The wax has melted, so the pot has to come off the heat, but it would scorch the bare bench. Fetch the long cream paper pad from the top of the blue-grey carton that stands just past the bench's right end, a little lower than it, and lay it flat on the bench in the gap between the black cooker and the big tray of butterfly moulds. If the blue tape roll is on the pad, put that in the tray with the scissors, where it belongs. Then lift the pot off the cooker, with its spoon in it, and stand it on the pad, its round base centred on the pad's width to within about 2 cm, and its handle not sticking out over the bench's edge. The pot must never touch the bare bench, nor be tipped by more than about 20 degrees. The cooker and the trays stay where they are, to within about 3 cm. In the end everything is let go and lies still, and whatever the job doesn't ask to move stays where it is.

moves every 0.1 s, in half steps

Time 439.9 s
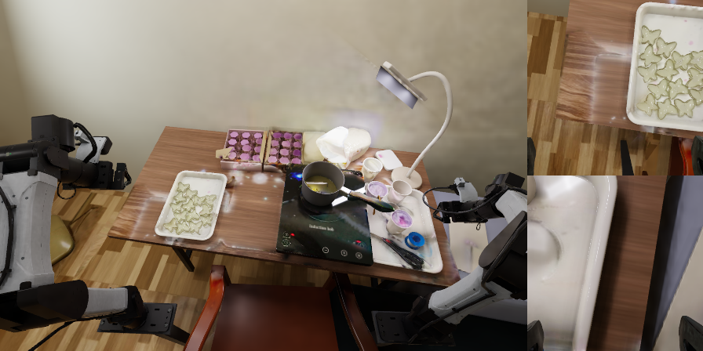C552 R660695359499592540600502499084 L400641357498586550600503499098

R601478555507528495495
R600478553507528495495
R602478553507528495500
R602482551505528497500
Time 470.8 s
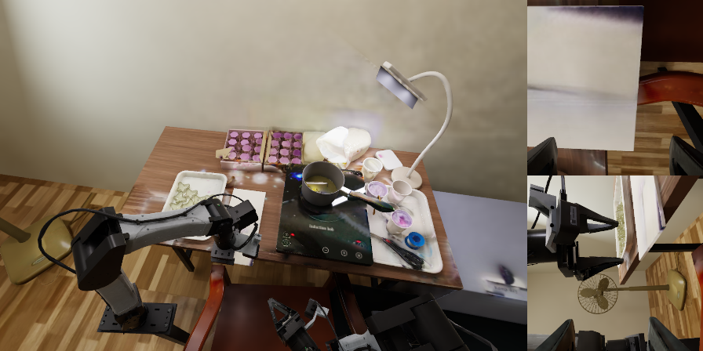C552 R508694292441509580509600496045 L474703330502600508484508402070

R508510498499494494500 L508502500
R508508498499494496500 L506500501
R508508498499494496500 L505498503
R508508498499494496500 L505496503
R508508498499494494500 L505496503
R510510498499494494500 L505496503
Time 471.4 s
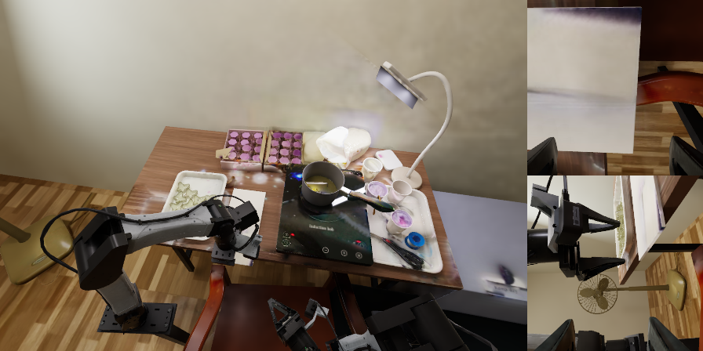C552 R508694292441509580509599496045 L474704329501600508483508402070

R508508498499494496500 L505496503
R508508498499494496500 L505496503
R508508498499494496500 L505498503
R508508498499494496500 L505498503
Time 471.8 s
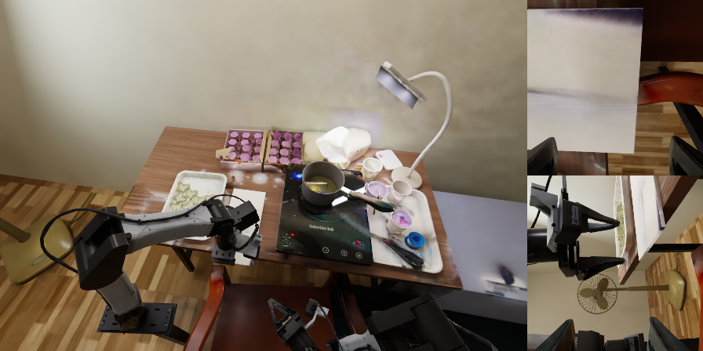C552 R508694292441509580509599496045 L474703329502600508483508402070

R508508498499494496500 L504498501
R508508498499494494500
R508510498499494494500
R510510498499494496500
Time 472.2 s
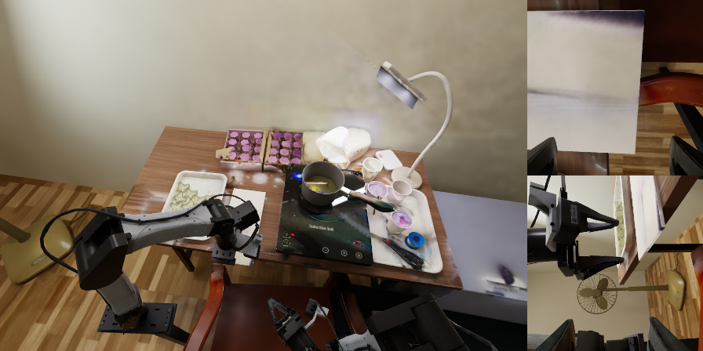C552 R508694292441509580509599496045 L475703330502600508483509402070

R508508498499494496500
R508508498499494496500
R510510498499494494500
R510510498499494494500
R510510498499494494500 L502524502
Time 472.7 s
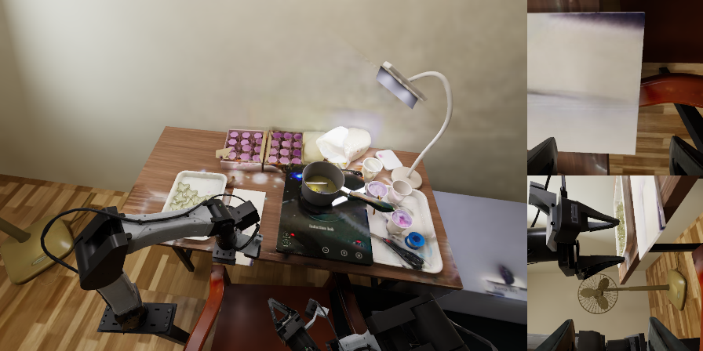C552 R508694292441509580509600496045 L475703330503600509483509402070

R510510498499494494500 L507546503
R508510498499494494500 L502562498
R508508498499494496500 L487570488494500509500
R508508498499494496500 L479564486494500509500
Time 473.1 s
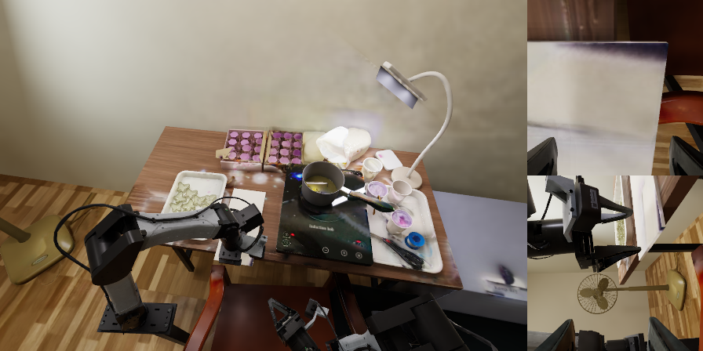C552 R508694292441509580509599496045 L479711332505599510483511402070

R508508498499494494500 L477558486495500507500
R510510498499494494500 L477540486495500507500
R508508498499494496500 L474528485495500507500
R508508498499494496500 L480518502495500507500
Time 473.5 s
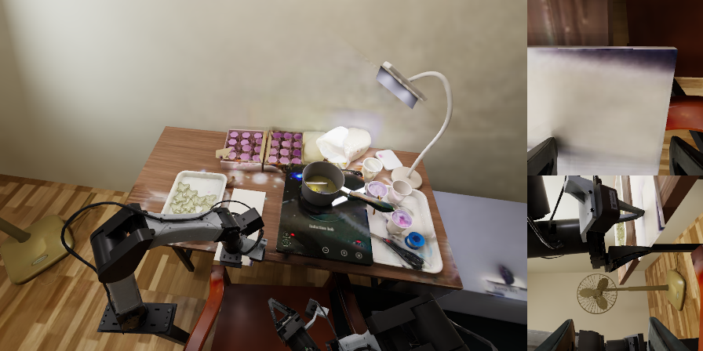C552 R508694292441509580509599496045 L479715332504599510483510402070

R508508498499494496500 L483516518495500507500
R508508498499494496500 L488514531495500505500
R508508498499494496500 L492512540
R510510498499494494500 L491512545
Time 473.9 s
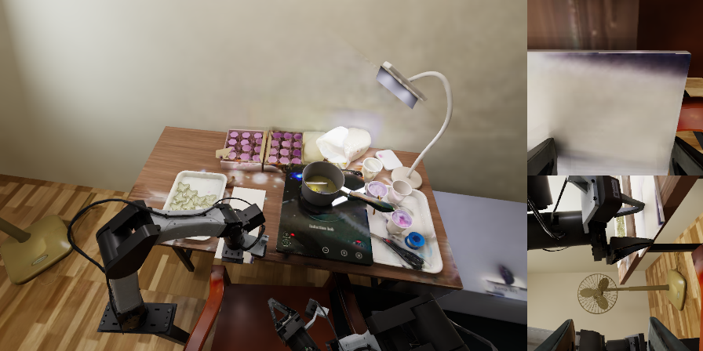C552 R508694292441509580509600496045 L480715336504599510484510402070

R508510498499494494500 L489512547497502505500
R508510498499494496500 L491512547497502505500
R508508498499494496500 L489512547497502505500
R510510498499494494500 L489512549497502505500
